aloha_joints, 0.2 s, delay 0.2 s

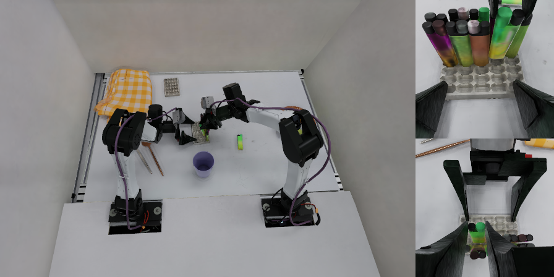R joints 29 111 74 -8 -57 -43, 337 35 113, -9 92 -37, 99 11 4, 21. L joints -12 122 48 45 70 28, 361 74 27, 10 -98 -17, -99 -10 0, 90. Camera -153 38 917, 47 -3 -88, -4 -100 2
[-0.208, 2.127, 0.846, 0.783, 1.228, 0.485, 0.94, 0.514, 1.936, 1.292, -0.139, -0.993, -0.758, 0.22]

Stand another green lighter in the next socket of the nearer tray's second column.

[-0.213, 2.132, 0.840, 0.745, 1.198, 0.503, 0.93, 0.514, 1.936, 1.283, -0.142, -0.992, -0.760, 0.09]
